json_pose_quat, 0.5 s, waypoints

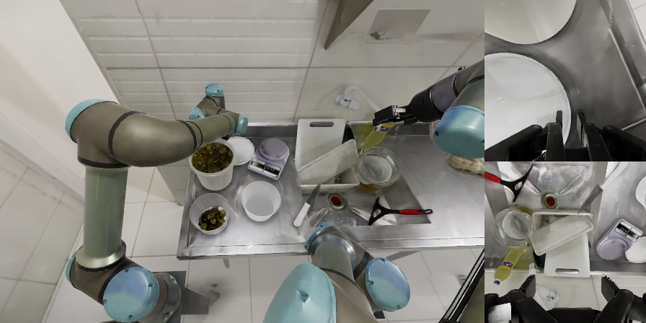R 378 -392 428, 50 -1 -86, -1 100 -2, 88. L 680 136 32, -1 0 -100, 44 90 0, 22. Camera -50 52 828, 60 -2 -80, -3 -100 0
{"right": {"position": [0.378, -0.392, 0.428], "rotation": [0.261, -0.008, 0.965, -0.008], "gripper": 0.088}, "left": {"position": [0.680, 0.136, 0.032], "rotation": [0.003, -0.227, -0.974, 0.000], "gripper": 0.022}}

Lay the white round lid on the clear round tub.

{"left": {"position": [0.680, 0.136, 0.018], "gripper": 0.000}}
